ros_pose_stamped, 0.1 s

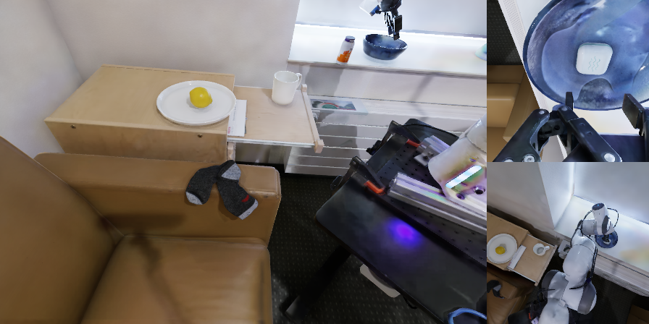R 454 -613 97, -38 -34 -86, 67 -74 -1, 61. Camera 107 628 417, 48 -50 -72, -68 -73 5
pose: {position: {x: 0.4543, y: -0.6129, z: 0.0971}, orientation: {x: 0.899, y: 0.349, z: -0.248, w: 0.092}}
gripper: {position: 0.0614}

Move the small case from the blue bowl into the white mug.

pose: {position: {x: 0.4596, y: -0.6129, z: 0.0854}, orientation: {x: 0.901, y: 0.348, z: -0.241, w: 0.093}}
gripper: {position: 0.0609}
